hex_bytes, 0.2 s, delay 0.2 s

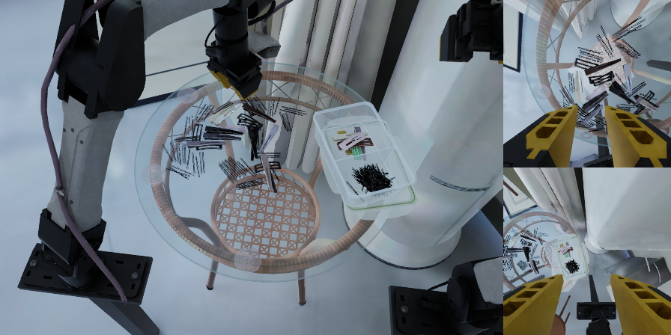R 312 386 439, 7 89 45, 99 -3 -11, 60. L -31 594 578, 2 100 2, 69 0 -72, 36. Camera 695, 0 84 55, 100 0 0

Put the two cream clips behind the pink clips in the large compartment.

8008008008008008005C57DB7D186A8107CA7FF9CB
